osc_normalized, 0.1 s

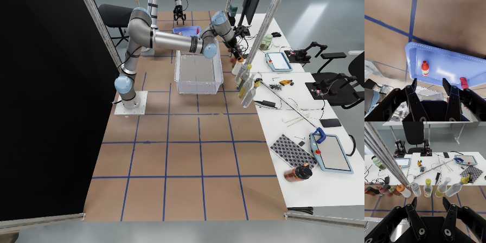R 823 -212 332, 64 0 -77, 1 -100 0, 75. L 405 678 94, 10 -65 -76, 93 33 -16, 71. Camera 436 -1116 995, -1 49 -87, 100 0 -1

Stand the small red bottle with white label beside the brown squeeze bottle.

[0.000, 0.000, 0.000, 0.000, 0.000, 0.000, -0.72, 0.003, 0.001, 0.002, 0.000, 0.000, 0.000, -0.63]
